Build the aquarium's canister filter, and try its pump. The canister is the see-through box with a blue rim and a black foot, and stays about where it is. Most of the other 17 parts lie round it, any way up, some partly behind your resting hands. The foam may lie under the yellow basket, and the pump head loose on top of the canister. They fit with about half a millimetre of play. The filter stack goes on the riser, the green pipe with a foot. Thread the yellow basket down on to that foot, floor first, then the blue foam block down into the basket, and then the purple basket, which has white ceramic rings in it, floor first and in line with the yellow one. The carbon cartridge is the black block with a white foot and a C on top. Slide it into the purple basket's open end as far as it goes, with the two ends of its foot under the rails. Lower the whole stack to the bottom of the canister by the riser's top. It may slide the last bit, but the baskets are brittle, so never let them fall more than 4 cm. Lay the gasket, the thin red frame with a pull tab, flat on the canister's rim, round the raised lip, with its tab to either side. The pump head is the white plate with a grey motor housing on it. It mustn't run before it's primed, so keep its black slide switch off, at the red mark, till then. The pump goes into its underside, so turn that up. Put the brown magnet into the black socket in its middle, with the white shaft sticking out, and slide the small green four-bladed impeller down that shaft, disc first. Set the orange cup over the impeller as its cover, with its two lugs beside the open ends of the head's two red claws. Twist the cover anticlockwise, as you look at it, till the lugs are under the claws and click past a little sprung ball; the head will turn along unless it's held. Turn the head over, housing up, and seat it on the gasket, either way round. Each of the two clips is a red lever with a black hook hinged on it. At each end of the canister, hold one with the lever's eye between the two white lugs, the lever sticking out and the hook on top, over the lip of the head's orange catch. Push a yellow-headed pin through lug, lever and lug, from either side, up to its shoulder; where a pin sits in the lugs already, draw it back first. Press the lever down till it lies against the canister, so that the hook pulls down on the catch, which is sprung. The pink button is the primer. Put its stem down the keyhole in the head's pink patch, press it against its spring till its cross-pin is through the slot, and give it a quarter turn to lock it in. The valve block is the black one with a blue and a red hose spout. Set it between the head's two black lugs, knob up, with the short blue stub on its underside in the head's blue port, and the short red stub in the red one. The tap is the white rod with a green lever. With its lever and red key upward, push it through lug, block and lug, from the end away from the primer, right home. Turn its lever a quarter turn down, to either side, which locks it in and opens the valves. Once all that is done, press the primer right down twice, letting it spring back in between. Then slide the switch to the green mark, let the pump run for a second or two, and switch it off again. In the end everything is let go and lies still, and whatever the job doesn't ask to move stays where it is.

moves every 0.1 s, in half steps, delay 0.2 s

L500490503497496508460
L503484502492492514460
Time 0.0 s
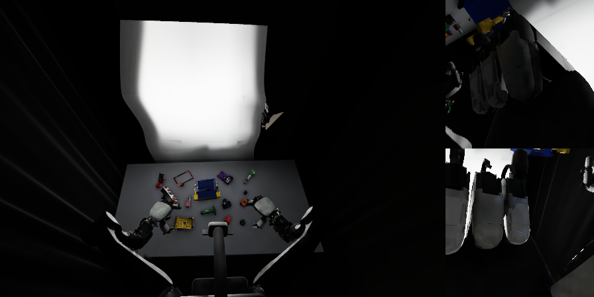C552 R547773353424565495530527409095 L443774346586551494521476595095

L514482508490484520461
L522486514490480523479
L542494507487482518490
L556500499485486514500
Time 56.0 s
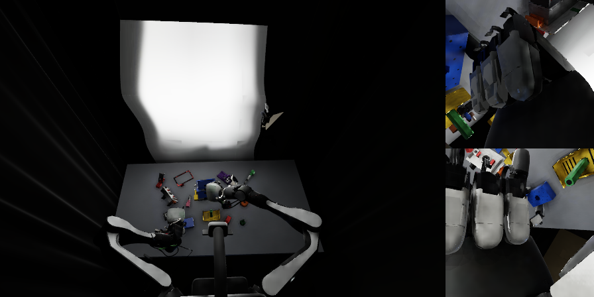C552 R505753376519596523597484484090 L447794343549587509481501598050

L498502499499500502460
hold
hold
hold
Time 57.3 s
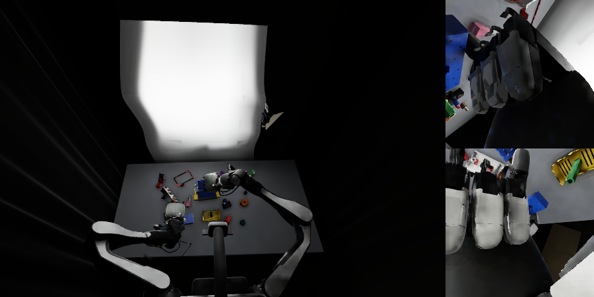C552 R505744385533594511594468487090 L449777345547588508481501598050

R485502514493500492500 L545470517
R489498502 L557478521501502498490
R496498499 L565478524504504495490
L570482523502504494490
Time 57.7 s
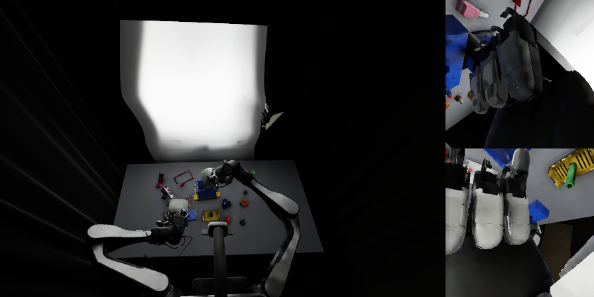C552 R503745389540591505591460490090 L455770347547588508482501598050

L570484523
L575484527501504498490
L576488522501506498490
L568490519
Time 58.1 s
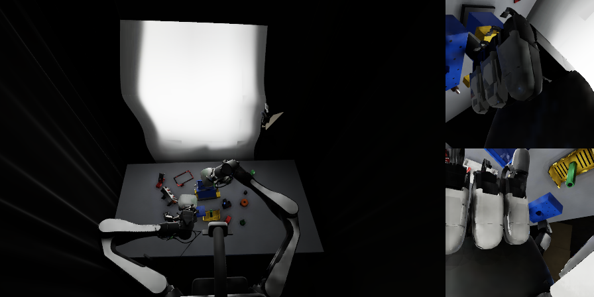C552 R503745389540591505591460490090 L467767352549587507484500599050

L558492516502504497490
L549492515
L533494510
L522504507
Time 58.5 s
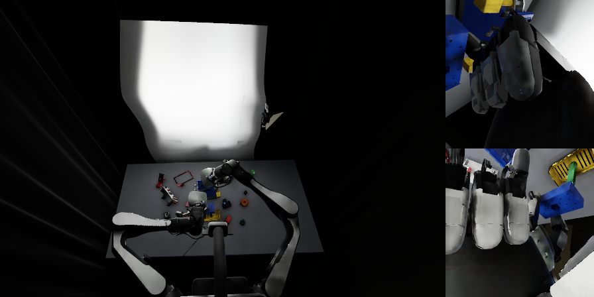C552 R503745389541591505591460490090 L479766356550587506487500599050

L515512504501502498490
L510514503
L509512504
L509512504501502498490
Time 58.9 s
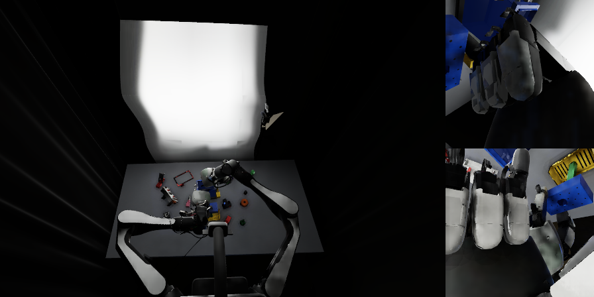C552 R503745389541591505591460490090 L482767356550587506488500599050

L512512504
L510512503
L509506504501504498490
L506500502
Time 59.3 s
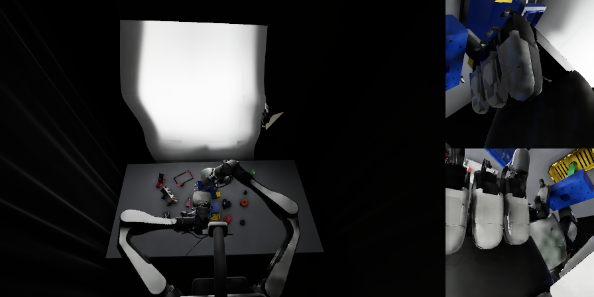C552 R503745389540591505591460490090 L483770357550586506488501599050

L503498502
L500498503
L500496503
L500496503
